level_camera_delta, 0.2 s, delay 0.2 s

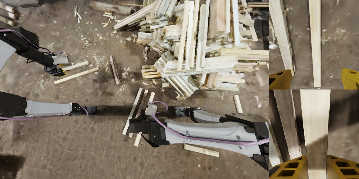R 70 533 -106, -2 100 -3, 94 1 -35, 23. L -484 478 219, -1 100 -2, 34 -1 -94, 61. Camera 606, -1 99 16, 100 1 0

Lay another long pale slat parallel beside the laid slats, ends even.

R502516506503500497487 L502501500499500499501
